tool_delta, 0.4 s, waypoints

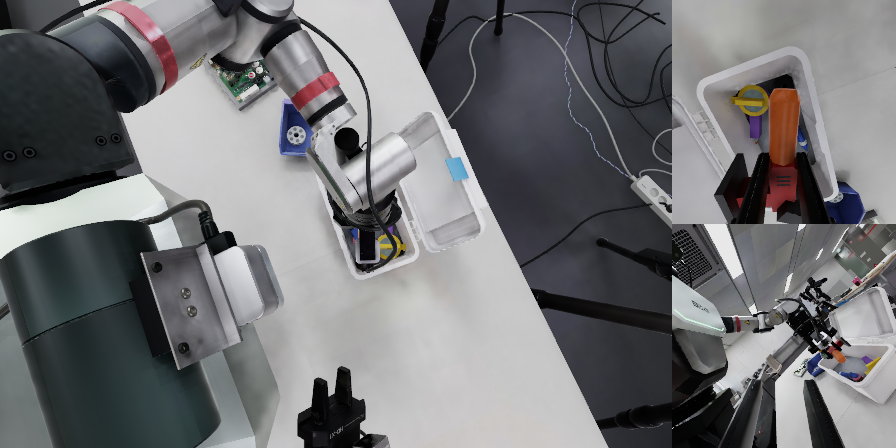R -7 657 -150, 1 -25 97, 68 71 18, 42. L 57 781 136, 4 99 -9, -100 4 -4, 26. Camera 918, 0 99 15, 100 0 0

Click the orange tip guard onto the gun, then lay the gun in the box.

R500500500500500500501 L456497502496485469474
